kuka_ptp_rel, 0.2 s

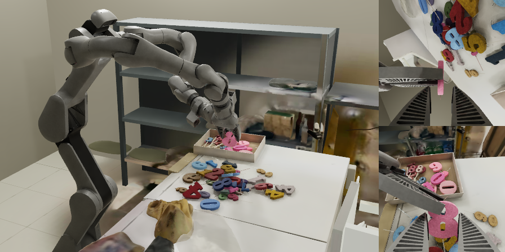R joints 57 -27 -132 -70 77 -13 49, 601 -3 157, 3 58 -81, 99 -11 -4, 60. L joints -40 56 139 -133 43 54 -5, 591 32 166, 82 -47 -33, 1 59 -80, 44. Camera 1018 -1670 832, -32 88 -34, 94 34 0

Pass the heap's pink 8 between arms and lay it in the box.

R: PTP_REL {A1 -0.09, A2 0.15, A3 0.27, A4 0.19, A5 0.21, A6 -0.31, A7 -0.03}
R: GRIP(55.8)
L: PTP_REL {A1 0.29, A2 -0.45, A3 -0.58, A4 0.69, A5 -0.53, A6 -0.25, A7 0.16}
L: GRIP(45.3)
